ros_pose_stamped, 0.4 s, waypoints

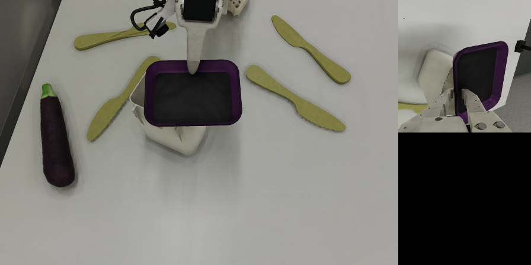R 230 -46 152, 56 -11 -82, 83 0 56, 9. Camera 479 -40 495, -43 0 -90, 2 100 -1
pose: {position: {x: 0.2303, y: -0.0457, z: 0.1521}, orientation: {x: 0.686, y: 0.663, z: 0.168, w: 0.246}}
gripper: {position: 0.0093}

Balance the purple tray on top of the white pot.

pose: {position: {x: 0.2167, y: -0.0714, z: 0.1518}, orientation: {x: 0.754, y: 0.585, z: 0.166, w: 0.248}}
gripper: {position: 0.0000}
